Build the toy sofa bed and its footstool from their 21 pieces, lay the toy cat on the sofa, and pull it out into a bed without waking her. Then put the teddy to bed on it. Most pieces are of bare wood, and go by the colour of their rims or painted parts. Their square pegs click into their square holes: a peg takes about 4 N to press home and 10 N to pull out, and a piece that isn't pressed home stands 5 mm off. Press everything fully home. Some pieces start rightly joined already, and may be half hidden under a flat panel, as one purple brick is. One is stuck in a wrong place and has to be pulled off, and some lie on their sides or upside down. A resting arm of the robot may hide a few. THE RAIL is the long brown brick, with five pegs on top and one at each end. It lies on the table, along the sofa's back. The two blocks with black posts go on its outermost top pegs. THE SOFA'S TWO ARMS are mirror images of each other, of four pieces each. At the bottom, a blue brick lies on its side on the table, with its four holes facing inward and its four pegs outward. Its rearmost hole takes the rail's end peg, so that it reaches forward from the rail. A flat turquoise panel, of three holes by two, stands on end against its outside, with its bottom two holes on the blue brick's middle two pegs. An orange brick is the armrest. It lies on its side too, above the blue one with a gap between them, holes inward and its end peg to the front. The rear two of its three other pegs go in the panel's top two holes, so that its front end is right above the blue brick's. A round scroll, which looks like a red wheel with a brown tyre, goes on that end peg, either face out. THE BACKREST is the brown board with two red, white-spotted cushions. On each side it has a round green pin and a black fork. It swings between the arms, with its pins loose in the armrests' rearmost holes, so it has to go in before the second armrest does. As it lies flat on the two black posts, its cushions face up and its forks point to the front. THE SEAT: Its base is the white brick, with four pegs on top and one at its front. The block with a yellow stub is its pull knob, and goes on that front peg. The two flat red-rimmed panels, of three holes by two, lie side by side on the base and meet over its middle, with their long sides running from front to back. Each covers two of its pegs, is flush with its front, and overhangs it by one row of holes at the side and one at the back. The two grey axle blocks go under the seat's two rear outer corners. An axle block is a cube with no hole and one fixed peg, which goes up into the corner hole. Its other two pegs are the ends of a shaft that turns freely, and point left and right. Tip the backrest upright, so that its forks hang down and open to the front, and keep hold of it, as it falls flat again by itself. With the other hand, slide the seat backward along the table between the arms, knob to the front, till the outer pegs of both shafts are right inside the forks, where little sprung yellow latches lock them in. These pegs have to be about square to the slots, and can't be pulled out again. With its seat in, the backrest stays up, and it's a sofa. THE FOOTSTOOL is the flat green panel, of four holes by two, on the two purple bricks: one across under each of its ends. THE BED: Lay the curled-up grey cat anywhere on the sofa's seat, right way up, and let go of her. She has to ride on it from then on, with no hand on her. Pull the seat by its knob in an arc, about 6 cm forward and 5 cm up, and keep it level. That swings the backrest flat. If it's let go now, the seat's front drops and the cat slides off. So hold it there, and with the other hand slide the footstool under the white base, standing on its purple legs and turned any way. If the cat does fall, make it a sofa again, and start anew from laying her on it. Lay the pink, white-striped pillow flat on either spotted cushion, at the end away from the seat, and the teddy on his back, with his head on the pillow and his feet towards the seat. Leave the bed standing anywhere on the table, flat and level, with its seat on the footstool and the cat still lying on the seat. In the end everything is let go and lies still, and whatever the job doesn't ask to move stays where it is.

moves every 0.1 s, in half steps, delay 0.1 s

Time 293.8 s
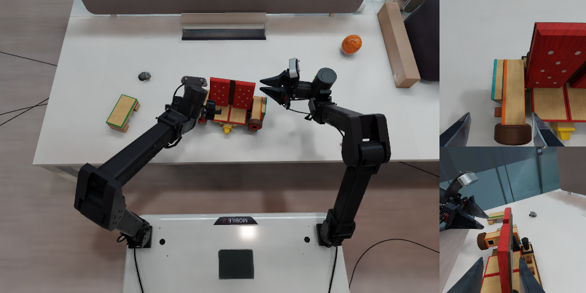C569 R535686376401500514514522596037 L483695367507571570599502487062

L473496530
L460498537499506498500
L444496548
L471496531
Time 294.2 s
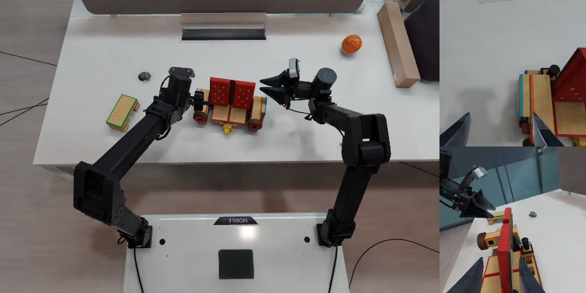C569 R535686376401500514514522596037 L473694374507571570599502488062

L475498530
L463500540
L445500550
L469500532
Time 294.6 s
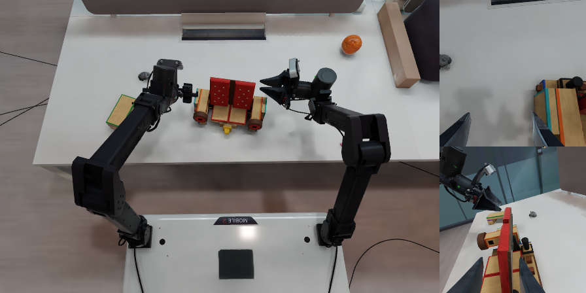C569 R535686376401500514514522596037 L465694381507571570599502488062

L474502531
L463504540502504499500
L444504548
L468502531
